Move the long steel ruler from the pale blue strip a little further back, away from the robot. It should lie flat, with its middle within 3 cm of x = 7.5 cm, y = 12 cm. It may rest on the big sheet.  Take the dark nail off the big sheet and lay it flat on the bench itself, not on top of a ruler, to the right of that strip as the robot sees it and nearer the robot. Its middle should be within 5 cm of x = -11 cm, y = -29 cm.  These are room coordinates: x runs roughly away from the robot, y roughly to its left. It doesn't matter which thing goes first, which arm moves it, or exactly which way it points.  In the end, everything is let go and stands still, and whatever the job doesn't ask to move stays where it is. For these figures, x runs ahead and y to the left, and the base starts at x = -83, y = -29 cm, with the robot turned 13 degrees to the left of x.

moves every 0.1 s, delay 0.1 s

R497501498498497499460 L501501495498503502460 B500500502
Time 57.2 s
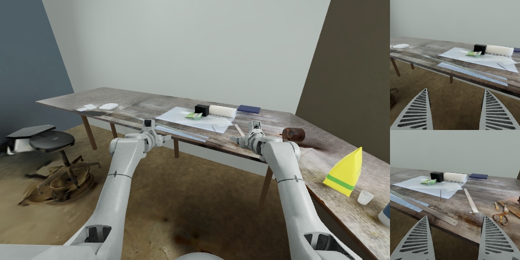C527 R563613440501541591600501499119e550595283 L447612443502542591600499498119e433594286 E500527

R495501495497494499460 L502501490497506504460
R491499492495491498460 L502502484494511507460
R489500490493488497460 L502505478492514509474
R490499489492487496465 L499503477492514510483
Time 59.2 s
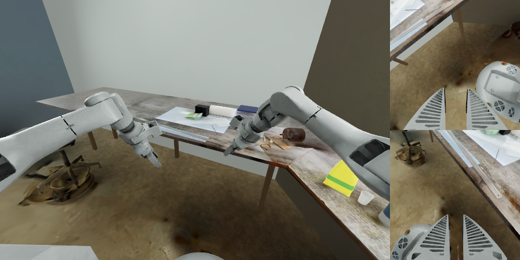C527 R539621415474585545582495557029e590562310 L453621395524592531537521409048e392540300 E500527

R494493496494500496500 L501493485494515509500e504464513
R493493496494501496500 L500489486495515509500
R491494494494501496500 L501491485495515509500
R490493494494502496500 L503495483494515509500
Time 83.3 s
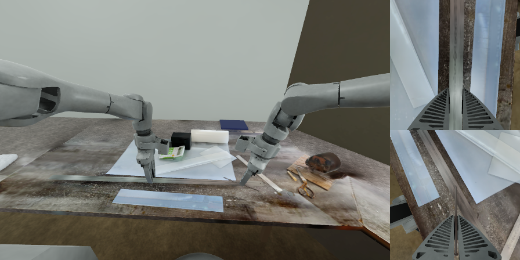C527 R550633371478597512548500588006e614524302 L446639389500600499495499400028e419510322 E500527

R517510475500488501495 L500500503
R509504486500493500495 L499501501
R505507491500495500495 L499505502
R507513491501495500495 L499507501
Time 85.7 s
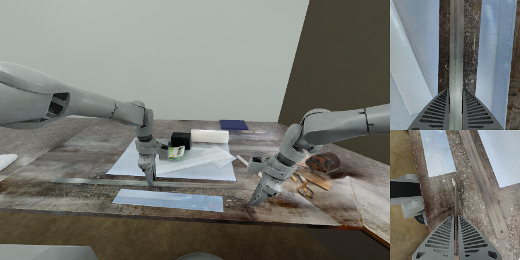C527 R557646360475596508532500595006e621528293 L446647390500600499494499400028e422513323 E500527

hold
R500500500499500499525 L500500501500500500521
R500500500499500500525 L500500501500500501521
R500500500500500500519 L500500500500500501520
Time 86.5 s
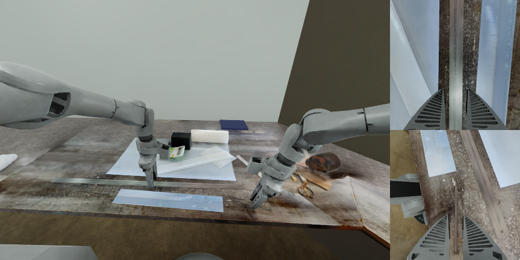C527 R557646360475597508532500595030e621528293 L447646390500600500494500400048e422512323 E500527

R500489500 L498489500
R500478500 L499479500
R499459503 L499461501
R499446503 L499448501
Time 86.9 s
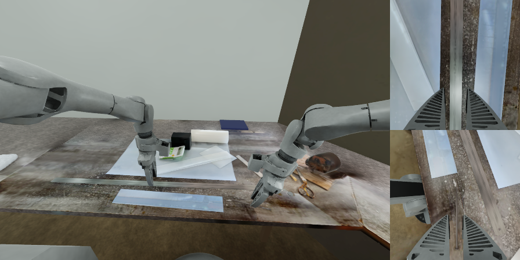C527 R557638359476597507532501595030e622525292 L446638389499600499494499400048e421507322 E500527

R499442505 L500444502
R499443506 L500446502
R498465505e501493498 L500468501
R498486505e501502500 L501489501
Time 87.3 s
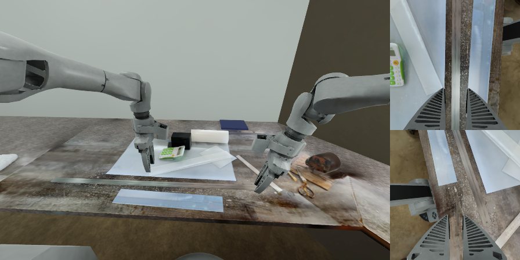C527 R557620360476597508532500595030e623519290 L446621390499600500494500400048e419498319 E500527

R501501498 L501500498
L501500498
L501500498
L501500498
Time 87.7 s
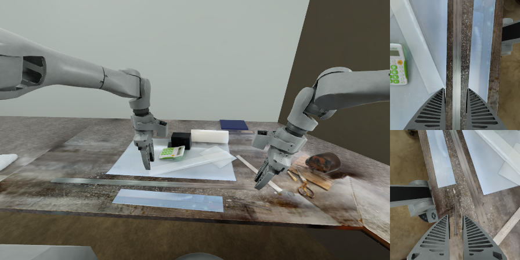C527 R557618360476597508532500595030e623519290 L446619390499600500494500400048e419497318 E500527

hold
hold
hold
hold
hold
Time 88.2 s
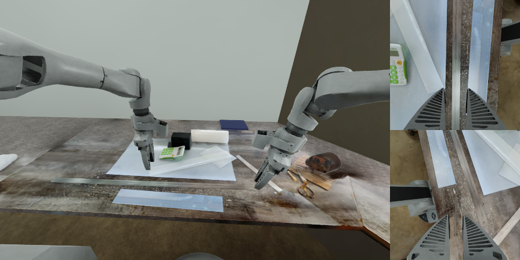C527 R557618360475597508532500595030e623519290 L446619390499600500494500400048e419497318 E500527

hold
hold
hold
hold
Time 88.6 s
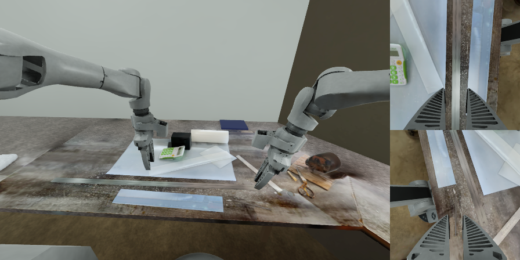C527 R557618360475597508532500595030e623519290 L446619390499600500494500400048e419497318 E500527

hold
hold
hold
hold
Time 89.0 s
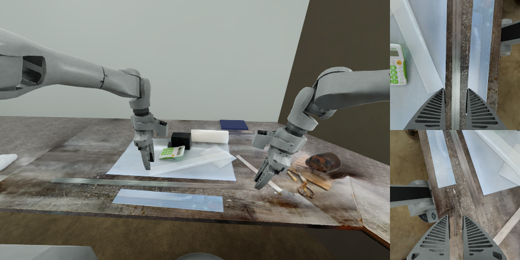C527 R557618360475597508532500595030e623519290 L446619390499600500494500400048e419497318 E500527

done
